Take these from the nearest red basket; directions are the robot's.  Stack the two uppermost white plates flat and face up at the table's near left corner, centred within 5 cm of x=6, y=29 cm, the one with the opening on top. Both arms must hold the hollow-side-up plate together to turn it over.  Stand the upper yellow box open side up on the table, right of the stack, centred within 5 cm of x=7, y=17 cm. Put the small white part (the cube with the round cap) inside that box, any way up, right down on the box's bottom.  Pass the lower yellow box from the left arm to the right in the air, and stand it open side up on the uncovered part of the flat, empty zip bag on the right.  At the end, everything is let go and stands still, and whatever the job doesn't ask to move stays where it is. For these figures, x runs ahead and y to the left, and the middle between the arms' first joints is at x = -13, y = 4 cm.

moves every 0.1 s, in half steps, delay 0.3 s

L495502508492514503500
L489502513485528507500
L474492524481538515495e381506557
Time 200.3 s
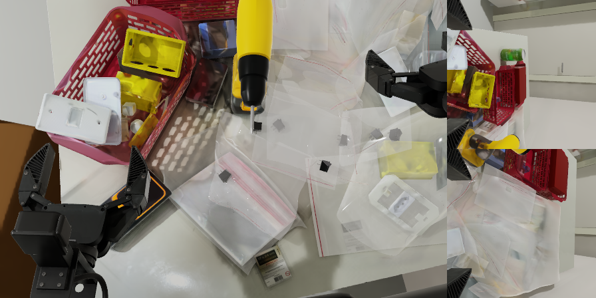C573 R565662345479559578597500526108e603652231 L458657308503523597600499498108e453636161

L470494528477544516495e360498580
L466490532478548520492
L463494533476546520494
L466498532476544522494
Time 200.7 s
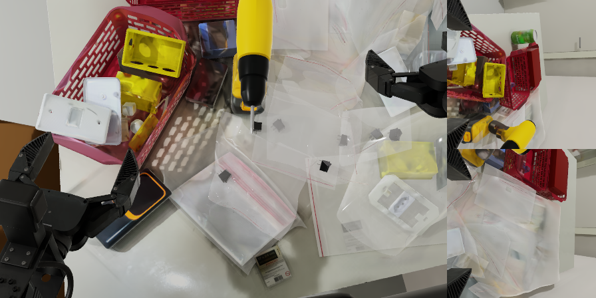C573 R565662345479559578597500526108e603652231 L457659309523536590597500475107e440637168

L468498532476544524500
L472508528474542524495
L472510530474542526500
L474512526472542528495
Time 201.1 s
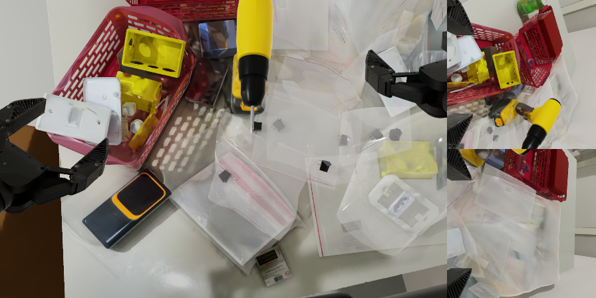C573 R565662345479559578597500526108e603652231 L451660314546558567580505440099e412627191

L472512526474542530500
L472512528476540532500
L478514528476540532500
L484512531476540532500
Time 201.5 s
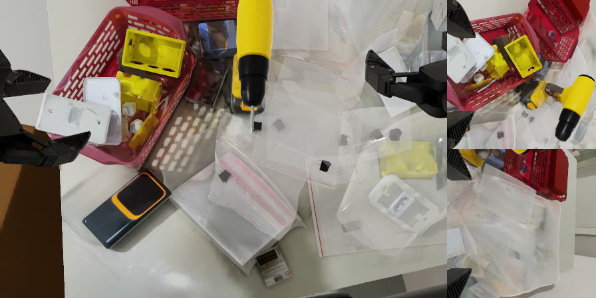C573 R565662345479559578597500526108e603652231 L447663318550576541560504420094e399612212

L484516529477538534500
L484518527479538537494
L482520523477538536494
L482520523477536536494
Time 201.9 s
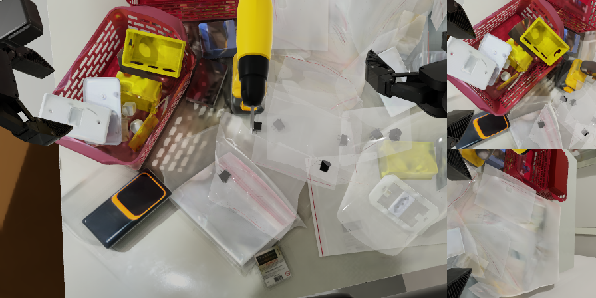C573 R565662345479559578597500526108e603652231 L441668322535593509531497405093e402609235

L480520523477536536500
L484518521480532531500e539466573
L485516517482526527500e534462561
L485504513493514518500
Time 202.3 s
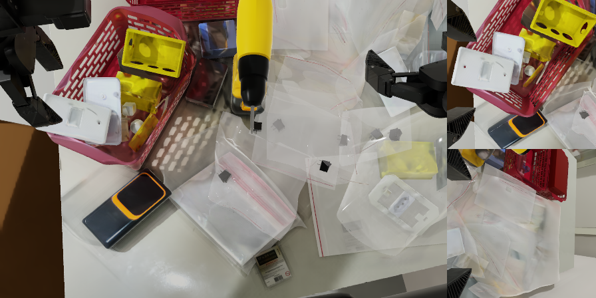C573 R565662345479559578597500526108e603652231 L437673326509599486506486401087e409606252

L496498506498504506500
L498498502
hold
hold
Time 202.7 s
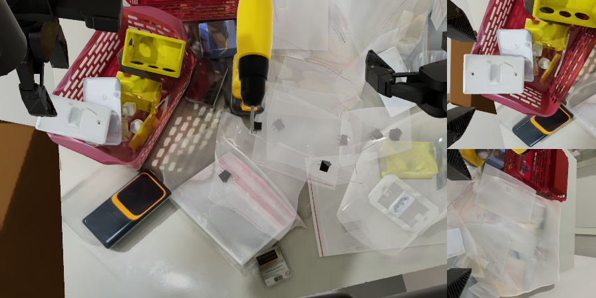C573 R565662345479559578597500526108e603652231 L436675328496598479497479402087e414603260

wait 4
L498524494
L499550486502500498500
L499568480
L498568478e495510490
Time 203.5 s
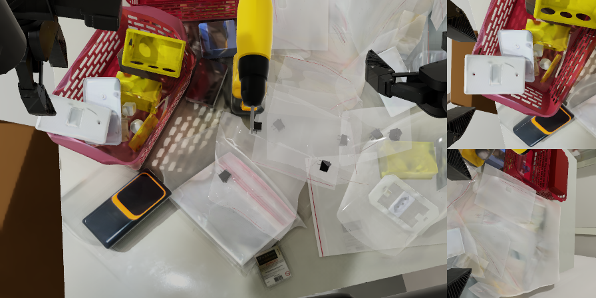C573 R565662345479559578597500526108e603652231 L435675328496598479497479402087e414603260

L499556482e498502496
L493542485
L494522496
L496512496
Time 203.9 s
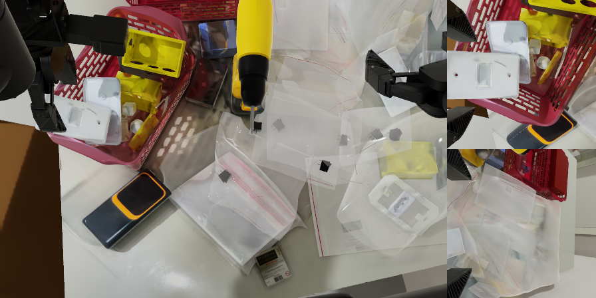C573 R565662345479559578597500526108e603652231 L436687325497598480496479402087e414606259

L500504498
hold
hold
hold
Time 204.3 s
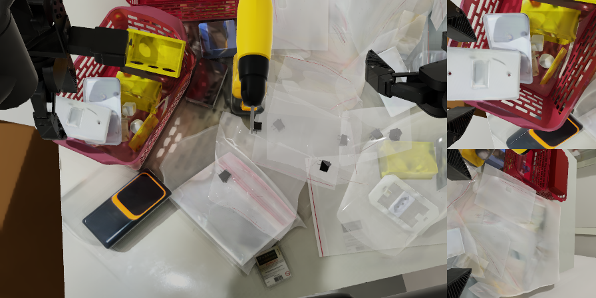C573 R565662345479559578597500526108e603652231 L435690324496598479497479402087e414606259

L500502500500500498489
L500500500500500498489
L498500500500500500491
hold
hold
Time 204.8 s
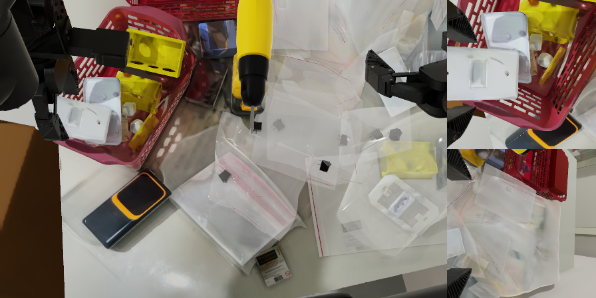C573 R565662345479559578597500526108e603652231 L435691324497598479497479402082e414606258

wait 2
L498498500500500500495
L498498500500500500495
L500496502500500500491
L500494502500500500493
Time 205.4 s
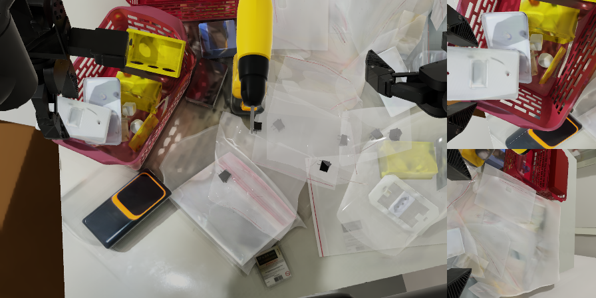C573 R565662345479559578597500526108e603652231 L435691324497598479497479402075e414606258

L500494502500500500485
L502494504500500500485e498482506
L502492504500500500482e498478506
L498490504502500500482
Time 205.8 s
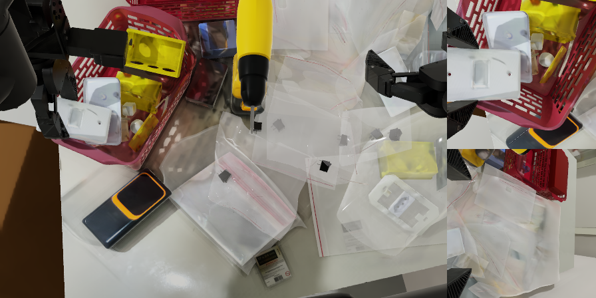C573 R565662345479559578597500526108e603652231 L435691324497598479497479402070e414606259

L506478504502500500482
L514464505
L517444493
L514434479
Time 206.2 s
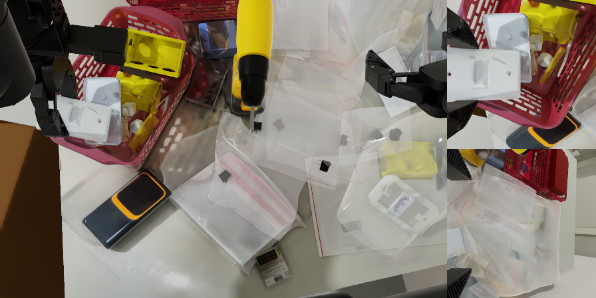C573 R565662345479559578597500526108e603652231 L435689324497598479497479402070e413603259

L506440478e475458484
L503452482e479460488
L499474490
L500490496
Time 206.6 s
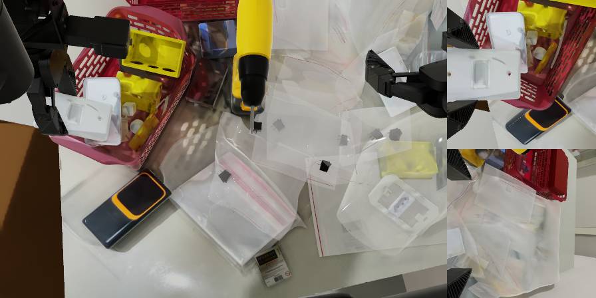C573 R565662345479559578597500526108e603652231 L438678321498598479497479402070e410599257

hold
hold
hold
L518508475502498494490
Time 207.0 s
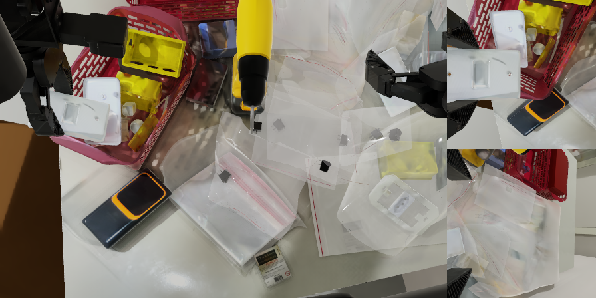C573 R565662345479559578597500526108e603652231 L438675320497598480497480402070e407596255

L536516450507496490490
L558528420509494487490
L573532401511494483490
L578536391511494481490
L578534389511492481490
L580534390511492481490
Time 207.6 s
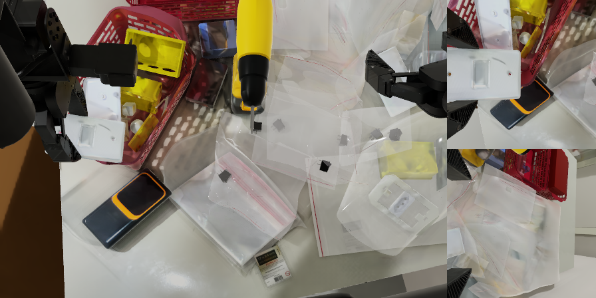C573 R565662345479559578597500526108e603652231 L448679306507599487500487401070e403598246

L578534389509494481490
L578534387509494481490
L576534389511492481490
L572550393509494485490
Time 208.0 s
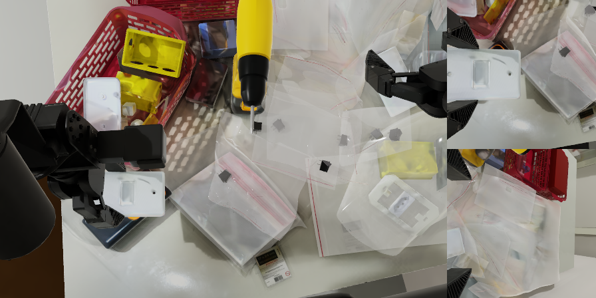C573 R565662345479559578597500526108e603652231 L464686286520598497505496400070e398602233

L566566397505494486490
L548582417499498492490
L531594434
L514578467e517542487
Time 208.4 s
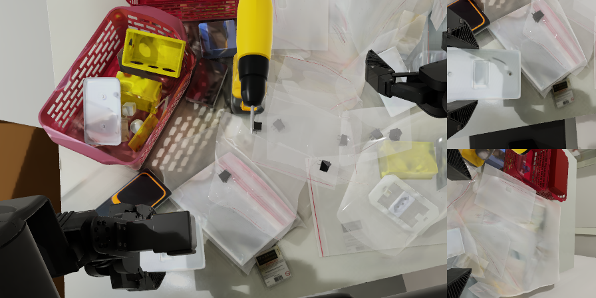C573 R565662345479559578597500526108e603652231 L478695267531595508511505401070e397607223

L507556480e513530487
L504528494
L502510498
hold
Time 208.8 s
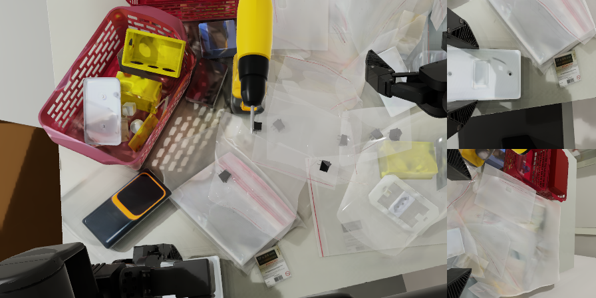C573 R565662345479559578597500526108e603652231 L482709260532595506510503401070e399613220

hold
hold
L500500500502498500516
L500498500502498500516
L502496498500500500514
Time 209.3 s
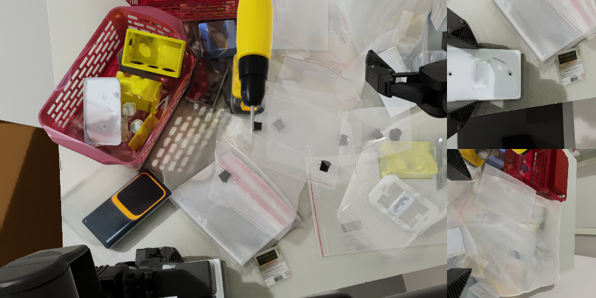C573 R565662345479559578597500526108e603652231 L482711259532595506510502401070e400615219

L500494500500500500507
L499462508
L495432516
L482412553508480495500
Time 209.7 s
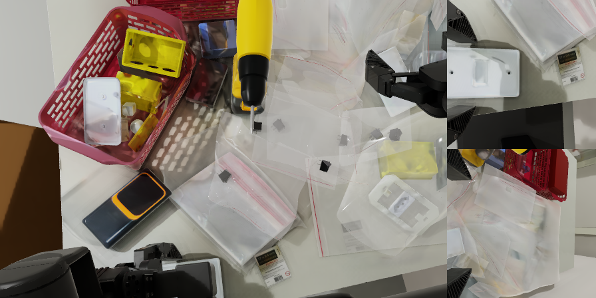C573 R565662345479559578597500526108e603652231 L482711259532595506511503401085e399614219

L466406580513464491500
L449426599519452489500
L446448602521448489500
L441462598517446489500
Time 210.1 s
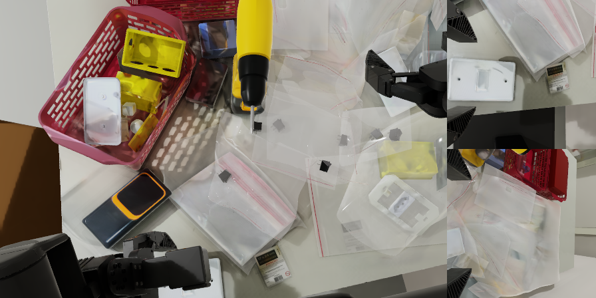C573 R565662345479559578597500526108e603652231 L481698264534593510520503402085e397609218

L443462596517446489500
L439464596517444489496
L443464592515446487500
L441468592513446489495
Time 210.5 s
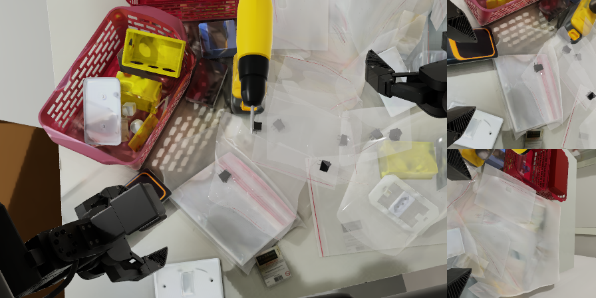C573 R565662345479559578597500526108e603652231 L470686286533587537559512420085e394599213

L441470592511446489500
L449486589501446488500
L451500589491446487500e526586534
L458514583479450484500e540602555
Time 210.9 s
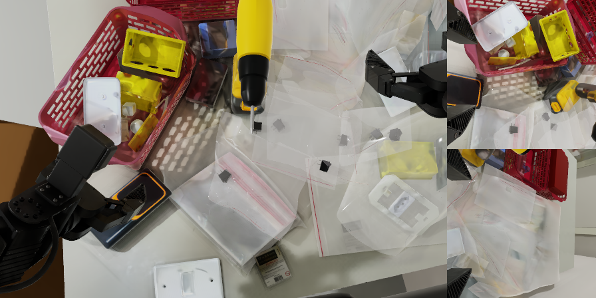C573 R565662345479559578597500526108e603652231 L459679304523580556586511450081e394599214

L460524575473454482500
L469524564475464486500
L474520552479472490500
L488512527488484495500
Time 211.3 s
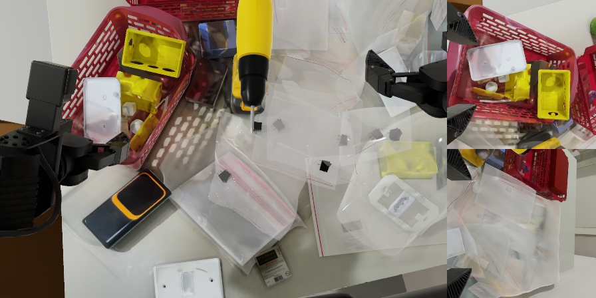C573 R565662345479559578597500526108e603652231 L450683319512586550598497483081e399612222

L495502512
hold
hold
hold
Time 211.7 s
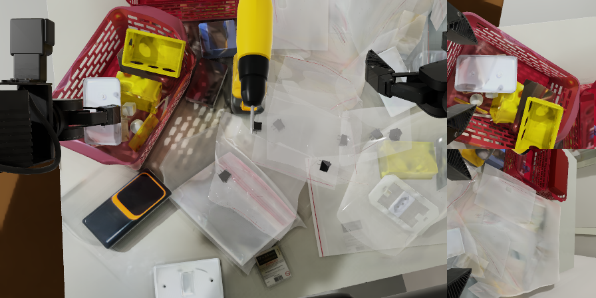C573 R565662345479559578597500526108e603652231 L447685325509590543600491496081e404618231

hold
L503524512
L506550525
L508566529
L508566531500500502500
L506552525
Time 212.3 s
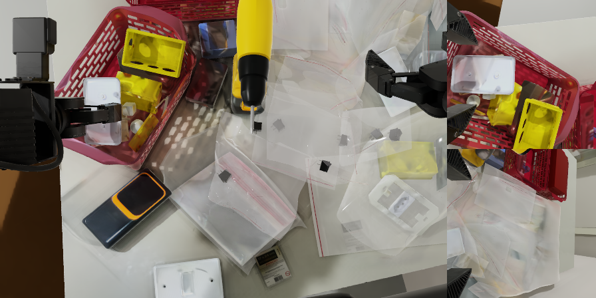C573 R565662345479559578597500526108e603652231 L447690328509590543600492496081e406620233

L507540519
L501520512
L502506504
hold
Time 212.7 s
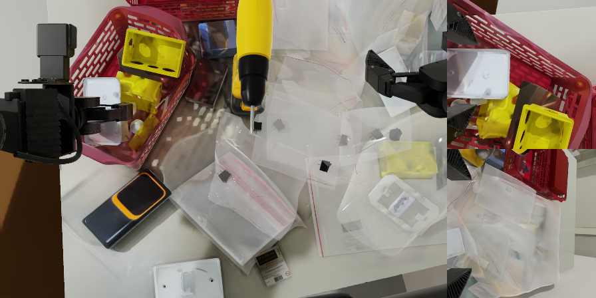C573 R565662345479559578597500526108e603652231 L448700333508590543600493496081e410625236

hold
hold
L498500500500500500467
L498500500500500500467
L500500500500500500474
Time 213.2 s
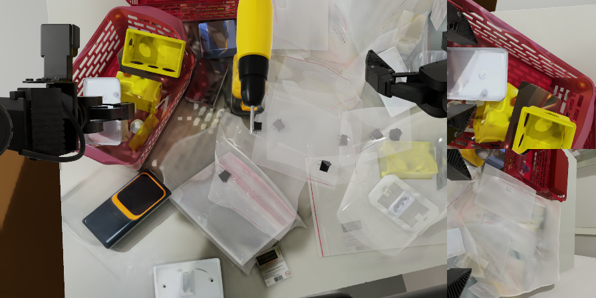C573 R565662345479559578597500526108e603652231 L449702333508590543600492496081e411625237

L498500500500500500482
L498500500500500500481
L498500500500500500481
L502474502
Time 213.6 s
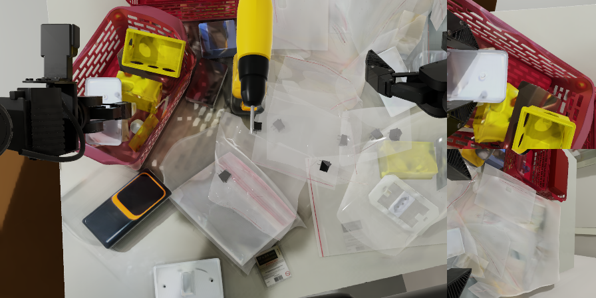C573 R565662345479559578597500526108e603652231 L449702333509590543600492496067e411625237

L506448504
L505412510
L501394508
L497404508
L498424506
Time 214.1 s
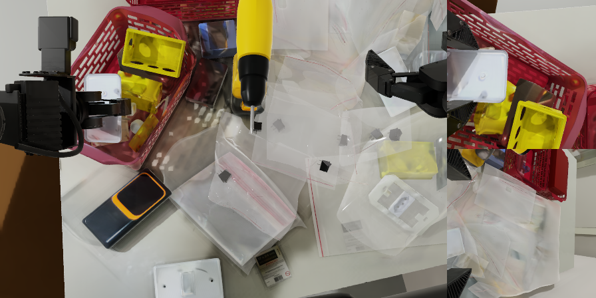C573 R565662345479559578597500526108e603652231 L450693333509590542600492496067e410623238

L498462502
L500484504
hold
hold
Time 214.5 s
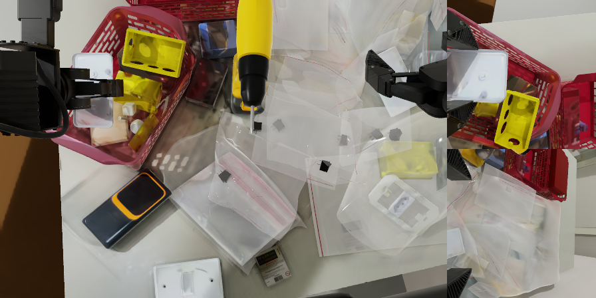C573 R565662345479559578597500526108e603652231 L449679334509590543600492496067e409619240

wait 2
R487500481495498514500 L509492489499502492490
R477498462488494527500 L520484477497502486490
R470494444485494541500 L525476462493500479490
R466490437482494549500e466510465 L536472452492498475490
R465494431480494553494e481506462 L536470448492498471490
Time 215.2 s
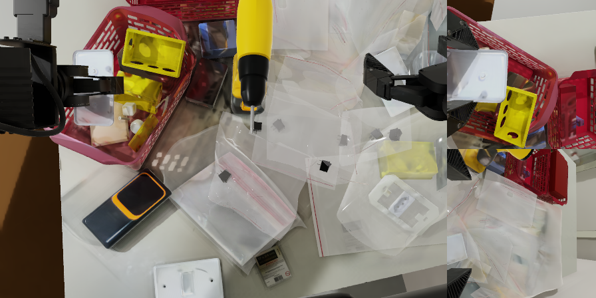C573 R562662341471561574595510529108e600653229 L451676332514590542599487495067e407618238

R475506434476496550494 L542470443492500469490
R469508432476496550493 L542472443490500467490
R465506431476494552495e502496440 L544474443490500467490
R457508429476492552495e515490429 L544478445490498467490
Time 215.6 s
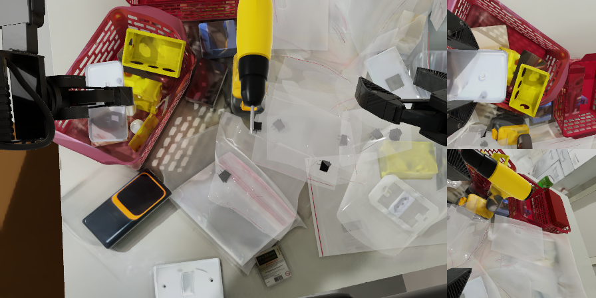C573 R553659329448555565585543532106e595655224 L459670323529588538595469497067e404616233

R455514427474492550500 L546480445490500467490
R445512426474492550500 L548484445488500467490
R439508427474492552500e489484429 L548486447488500467490
R429506425476492552500e491480427 L550490448490500467490
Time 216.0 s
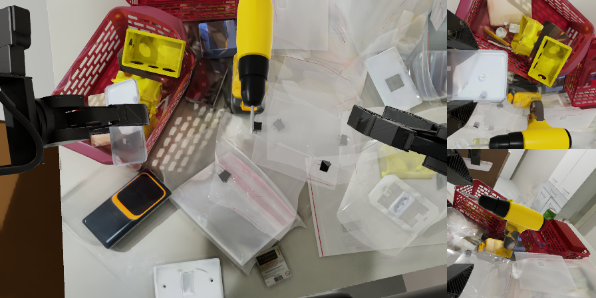C573 R542658313424538552557578526099e593654211 L470664311553579532583445500067e400614224

R422514418474490550500 L550492448490498469490
R412512419474490552494 L550494448488500467490
R406510421476490552494e500474442 L552496448488500467490e509522465
R402510419476488552494e504476452 L548498453488500469490e512526467
